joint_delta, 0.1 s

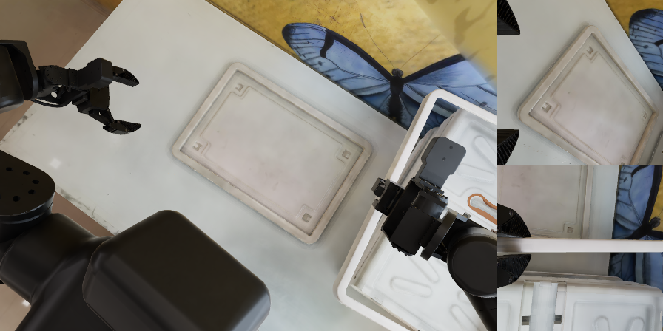R joints -81 -71 86 -129 -142 30 -70, 394 -207 345, 36 4 -93, 8 -100 -1, 18. L joints -49 101 -99 -113 48 -5 -18, 278 381 202, 39 -48 -79, -77 -64 1, 104. Camera 147 -29 1157, 16 10 -98, 55 -83 0

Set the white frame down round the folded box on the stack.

R501488500535510503517482 L500500500500500500500499
